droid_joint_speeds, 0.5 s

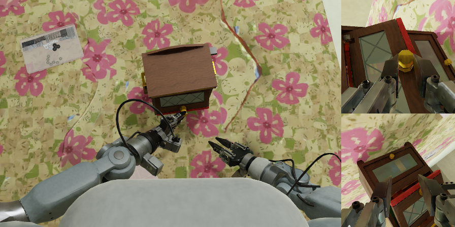R joints -69 29 -32 93 -112 -20 12, 279 -146 134, 58 66 -48, -43 75 51, 36. L joints 59 -50 31 -101 54 12 5, 361 -41 182, 59 -63 -50, -46 24 -86, 18. Camera 97 6 1200, 26 0 -97, -2 -100 0

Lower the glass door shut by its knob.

[0.00, 0.00, 0.00, 0.00, 0.00, 0.00, 0.00, 0.64, 0.02, -0.13, 0.09, 0.33, 0.38, 0.13, -0.46, 0.84]
